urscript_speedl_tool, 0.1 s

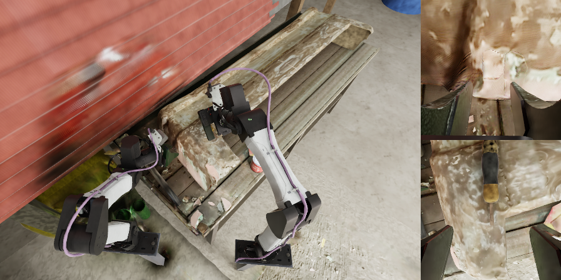R 43 660 481, -36 70 61, 86 0 51, 86. L -132 821 476, 74 26 61, 65 -5 -76, 43. Camera 965, 2 84 54, 100 -3 0

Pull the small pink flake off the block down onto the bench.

speedl(in_tool([0.000, 0.000, 0.000, 0.00, 0.00, 0.00]), a=5) # right
rq_move(1) # right
speedl(in_tool([0.010, 0.004, 0.001, -0.03, 0.03, 0.04]), a=5) # left
rq_move(130) # left
